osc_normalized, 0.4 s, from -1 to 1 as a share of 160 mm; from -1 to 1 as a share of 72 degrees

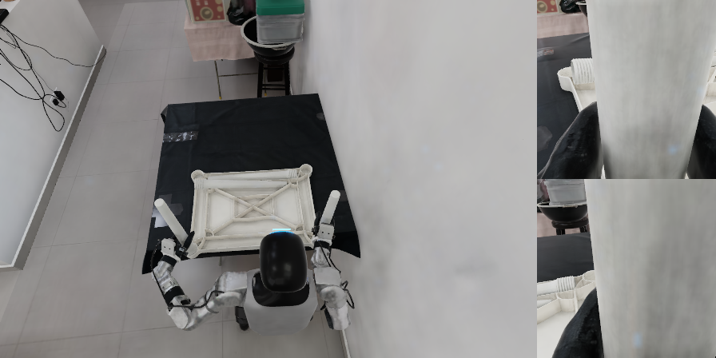R 258 -190 203, 96 -27 -1, -27 -96 1, 36. L 242 336 161, 92 -40 -5, -40 -92 2, 38. Camera -186 40 1159, 55 -2 -84, -5 -100 -1

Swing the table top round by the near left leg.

[0.000, -0.007, 0.003, 0.001, -0.003, -0.002, -0.28, 0.000, 0.000, 0.000, 0.000, 0.000, 0.000, 1.00]
